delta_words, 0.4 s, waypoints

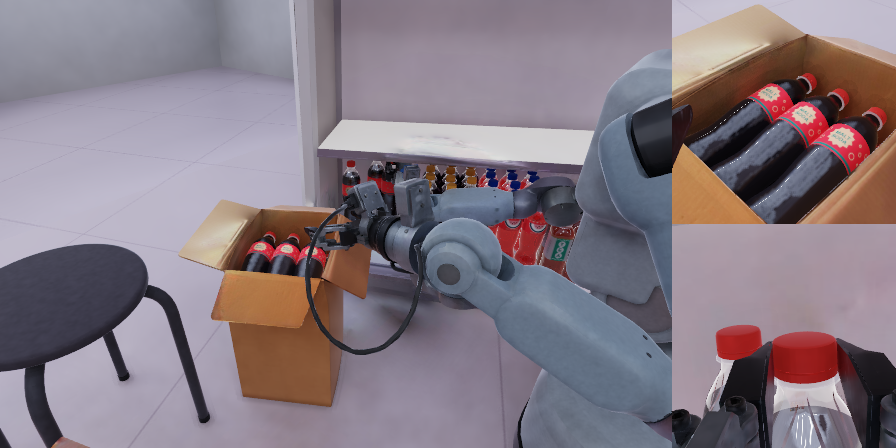R 190 522 1292, -12 -8 99, 99 -1 12, 28. L -13 373 635, -56 28 77, 81 1 59, 101. Camera 769, 0 51 86, 100 0 0

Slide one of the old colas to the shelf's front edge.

R left 25 up 5 near 10 ccw 6 tipleft 1 close 28
